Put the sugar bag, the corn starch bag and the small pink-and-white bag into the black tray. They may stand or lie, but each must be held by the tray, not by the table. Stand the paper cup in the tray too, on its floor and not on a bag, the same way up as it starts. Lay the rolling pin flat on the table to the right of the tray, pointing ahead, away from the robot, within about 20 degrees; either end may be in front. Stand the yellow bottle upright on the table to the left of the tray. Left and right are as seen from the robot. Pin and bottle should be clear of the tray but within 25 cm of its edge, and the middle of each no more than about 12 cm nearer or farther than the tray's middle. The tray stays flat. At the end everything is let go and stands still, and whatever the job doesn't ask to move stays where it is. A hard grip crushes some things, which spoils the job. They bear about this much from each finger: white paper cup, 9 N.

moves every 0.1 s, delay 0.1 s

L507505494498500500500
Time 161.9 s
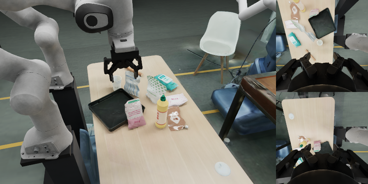C539 R483612410502600500403501477085e366530383 L452613533500600500403500477085e338529505

L514509487497500499500
L526518476494500499500
L533522469492500498500
L539526464490500498500
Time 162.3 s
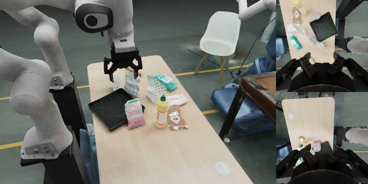C539 R483612410502600500403501477085e366530383 L461620524502600493403500477085e346527508

L542527463490499498500
L543527462490499498500
L543526462490500498500
L542526462490500497500
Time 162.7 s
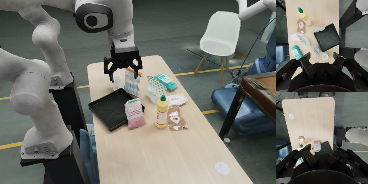C539 R483612410502600500403501477085e366530383 L478631509505598479403500476085e365523512

L542526462490500497500
L542527461490500497500
L542527461489500498500
L543527462489499498500
